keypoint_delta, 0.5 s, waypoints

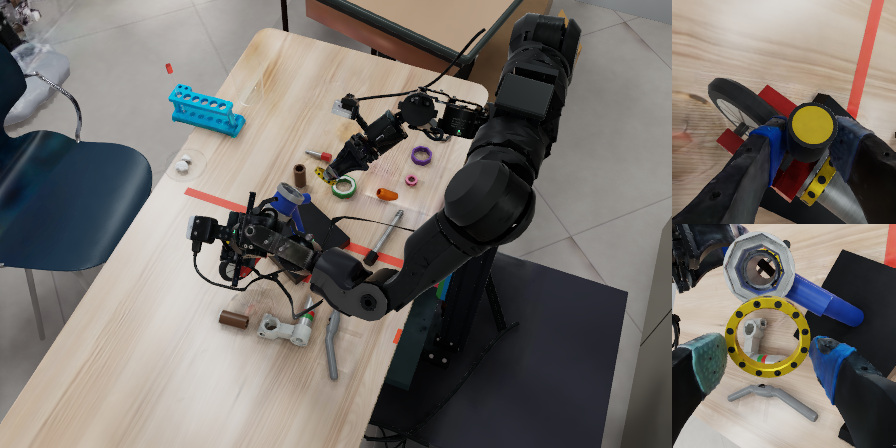R -11 1032 802, -79 52 -34, 12 67 74, 45. L -185 1109 705, -34 83 45, 18 -42 89, 22. Camera 1240, 0 83 56, 100 0 0

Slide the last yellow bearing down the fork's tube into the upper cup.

R500500500505530534494469467 L508491507497508481505490520
